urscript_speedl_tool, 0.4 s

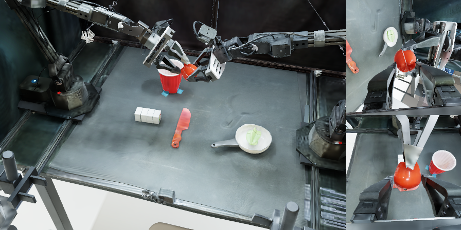R 59 691 871, -77 61 21, 25 -1 97, 52. L 31 676 882, 83 50 -25, 48 -87 -13, 38. Camera 931, 0 71 70, 100 0 0

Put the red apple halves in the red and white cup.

speedl(in_tool([0.000, 0.000, 0.000, 0.00, 0.00, 0.00]), a=5) # right
rq_move(192) # right
speedl(in_tool([0.001, 0.003, 0.000, -0.01, 0.00, 0.00]), a=5) # left
rq_move(255) # left
